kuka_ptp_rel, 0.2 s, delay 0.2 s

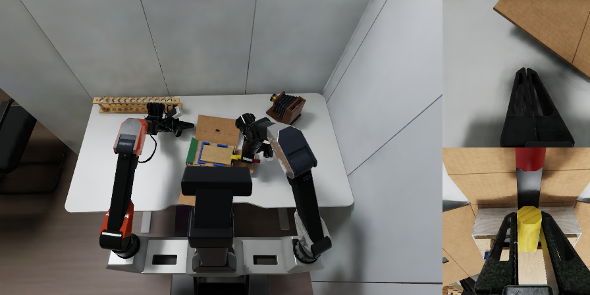R joints 25 125 -85 37 10 128, 340 -106 61, 3 20 -98, -99 15 0, 17. L joints -7 154 -99 -11 -59 40, 529 130 17, 26 -89 -38, -95 -31 6, 0. Camera -114 -35 986, 48 2 -88, 2 -100 -1

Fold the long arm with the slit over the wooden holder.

R: GRIP(0.0)
L: PTP_REL {A1 -0.92, A2 0.84, A3 -2.15, A4 -0.26, A5 0.81, A6 -0.94}
